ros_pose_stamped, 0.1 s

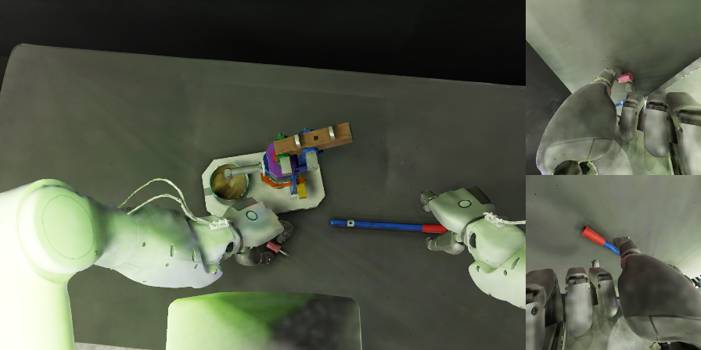R 375 -317 50, 0 0 -100, -100 6 0, 50, tips -56 -60 202, -53 -120 201, -29 -74 101, -9 -77 96, 10 -85 87. L 340 -20 10, -14 -22 -97, 85 -52 0, 24, tips -44 80 195, -44 112 194, -23 80 98, -2 81 92, 15 86 84. Camera 175 2 1053, 28 0 -96, 0 -100 0
right_pose: {position: {x: 0.3754, y: -0.3168, z: 0.0499}, orientation: {x: 0.685, y: -0.728, z: -0.001, w: 0.002}}
right_gripper: {position: 0.0500}
right_thumb: {thumb_x: -0.0558, thumb_y: -0.0600, thumb_z: 0.2015}
right_index: {index_x: -0.0532, index_y: -0.1203, index_z: 0.2006}
right_middle: {middle_x: -0.0291, middle_y: -0.0735, middle_z: 0.1006}
right_ring: {ring_x: -0.0090, ring_y: -0.0767, ring_z: 0.0960}
right_little: {little_x: 0.0105, little_y: -0.0847, little_z: 0.0871}
left_pose: {position: {x: 0.3397, y: -0.0202, z: 0.0101}, orientation: {x: 0.866, y: 0.483, z: -0.114, w: 0.065}}
left_gripper: {position: 0.0237}
left_thumb: {thumb_x: -0.0438, thumb_y: 0.0799, thumb_z: 0.1946}
left_index: {index_x: -0.0438, index_y: 0.1117, index_z: 0.1939}
left_middle: {middle_x: -0.0232, middle_y: 0.0802, middle_z: 0.0980}
left_ring: {ring_x: -0.0022, ring_y: 0.0811, ring_z: 0.0925}
left_little: {little_x: 0.0149, little_y: 0.0858, little_z: 0.0840}

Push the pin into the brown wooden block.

right_pose: {position: {x: 0.3757, y: -0.3167, z: 0.0501}, orientation: {x: 0.685, y: -0.728, z: 0.000, w: 0.002}}
right_gripper: {position: 0.0521}
right_thumb: {thumb_x: -0.0555, thumb_y: -0.0608, thumb_z: 0.2014}
right_index: {index_x: -0.0531, index_y: -0.1202, index_z: 0.2005}
right_middle: {middle_x: -0.0291, middle_y: -0.0733, middle_z: 0.1008}
right_ring: {ring_x: -0.0090, ring_y: -0.0768, ring_z: 0.0960}
left_pose: {position: {x: 0.3398, y: -0.0200, z: 0.0100}, orientation: {x: 0.865, y: 0.484, z: -0.114, w: 0.064}}
left_gripper: {position: 0.0000}
left_thumb: {thumb_x: -0.0405, thumb_y: 0.0861, thumb_z: 0.1915}
left_index: {index_x: -0.0417, index_y: 0.1054, index_z: 0.1913}
left_middle: {middle_x: -0.0232, middle_y: 0.0801, middle_z: 0.0981}
